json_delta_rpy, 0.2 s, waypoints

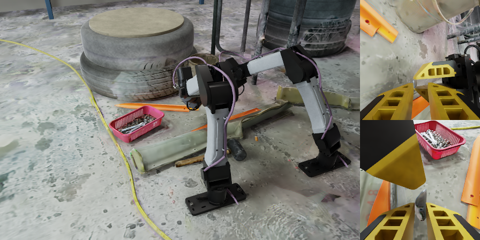R 428 55 103, -1 88 -48, 100 0 -2, 13. L 423 88 131, 55 -64 -54, -1 -65 76, 18. Camera -586 593 788, 77 -31 -56, -37 -93 0

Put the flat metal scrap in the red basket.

{"right": {"position": {"x": -0.1, "y": 0.0, "z": 0.0}, "grip": 0.08}, "left": {"position": {"x": 4.2, "y": -3.0, "z": -16.6}, "rotation": {"roll": 0.6, "pitch": 1.4, "yaw": 1.5}, "grip": 0.18}}
